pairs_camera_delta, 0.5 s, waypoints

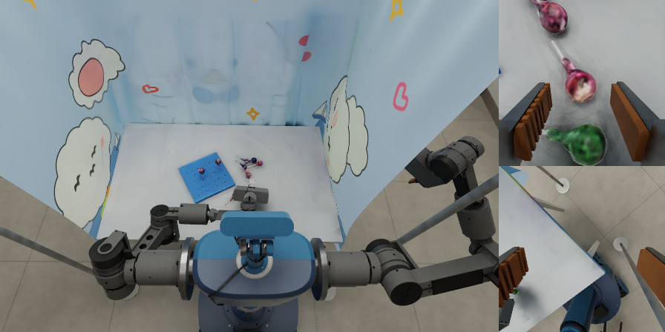R 504 22 979, -3 22 98, 70 70 -14, 68. L 13 102 1306, 5 -11 99, 99 10 -4, 37. Camera 1229, 2 -50 -86

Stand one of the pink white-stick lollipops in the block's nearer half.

R: position x=+0 y=+0 z=+0 | L: position x=+0 y=+3 z=+32 rotation rx=+0.3 ry=-0.4 rz=+0.3 grip=-1
